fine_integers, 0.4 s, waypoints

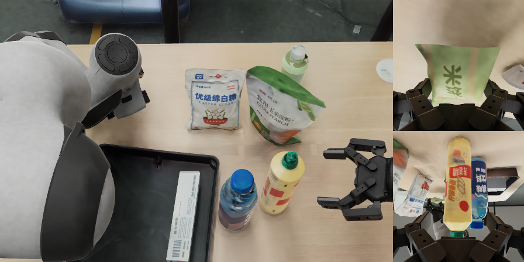R 401 -228 183, 23 86 -45, -97 25 0, 85. L 676 199 68, 41 22 -88, -46 89 0, 77. Camera 104 2 905, 48 0 -88, 0 -100 0
40091,-22754,18304,-13082,16940,8049,8465,67625,19900,6751,-6332,25872,1623,7729

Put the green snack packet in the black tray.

40091,-22764,18304,-13077,16940,8050,8500,67135,19845,7713,-6158,26034,1536,7725
